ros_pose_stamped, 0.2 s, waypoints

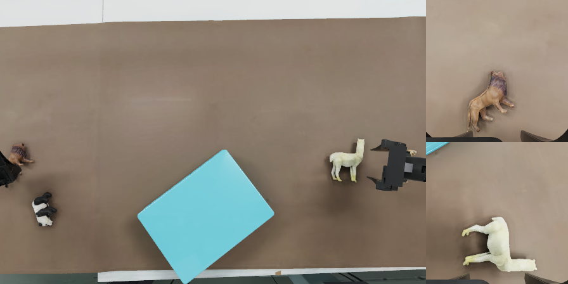R 447 -439 83, 19 57 -80, 98 -16 12, 74. L 443 608 80, 48 13 -87, 26 -96 0, 65. Camera 409 8 865, 14 1 -99, -2 -100 -1
right_pose: {position: {x: 0.4474, y: -0.4388, z: 0.0826}, orientation: {x: -0.709, y: -0.631, z: -0.273, w: 0.157}}
right_gripper: {position: 0.0740}
left_pose: {position: {x: 0.4433, y: 0.6075, z: 0.0799}, orientation: {x: -0.958, y: -0.128, z: -0.254, w: 0.035}}
left_gripper: {position: 0.0648}

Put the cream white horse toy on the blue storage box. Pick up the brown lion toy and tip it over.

right_pose: {position: {x: 0.4488, y: -0.4412, z: 0.0861}, orientation: {x: -0.703, y: -0.631, z: -0.288, w: 0.158}}
right_gripper: {position: 0.0739}
left_pose: {position: {x: 0.4434, y: 0.6075, z: 0.0801}, orientation: {x: -0.958, y: -0.128, z: -0.254, w: 0.035}}
left_gripper: {position: 0.0643}
